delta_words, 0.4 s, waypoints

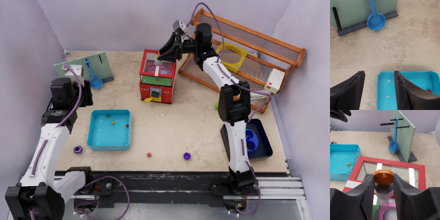R -9 697 656, -99 0 -10, -10 2 99, 27. L -315 746 483, -3 51 86, 100 2 2, 45. Camera 963, 2 88 48, 100 -2 0

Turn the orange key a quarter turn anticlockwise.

R left 1 down 1 tipaway 1 open 18 L right 0 tipaway 0 open 13
